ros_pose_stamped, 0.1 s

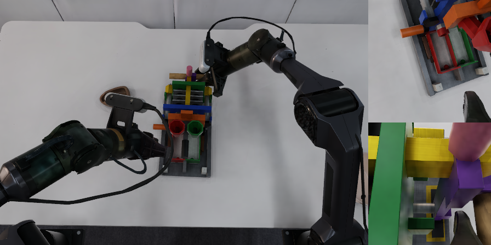R 457 -49 99, 5 67 -75, 100 -7 0, 32. L 213 77 234, 33 -37 -87, -32 -91 27, 21. Camera -1 1 858, 38 0 -92, -1 -100 0
right_pose: {position: {x: 0.4567, y: -0.0495, z: 0.0992}, orientation: {x: -0.682, y: -0.638, z: -0.261, w: 0.243}}
right_gripper: {position: 0.0322}
left_pose: {position: {x: 0.2127, y: 0.0773, z: 0.2339}, orientation: {x: 0.957, y: -0.132, z: 0.195, w: 0.167}}
left_gripper: {position: 0.0211}

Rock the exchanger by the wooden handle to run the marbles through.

right_pose: {position: {x: 0.4558, y: -0.0488, z: 0.1041}, orientation: {x: -0.678, y: -0.643, z: -0.261, w: 0.244}}
right_gripper: {position: 0.0324}
left_pose: {position: {x: 0.2125, y: 0.0774, z: 0.2338}, orientation: {x: 0.957, y: -0.132, z: 0.195, w: 0.167}}
left_gripper: {position: 0.0212}
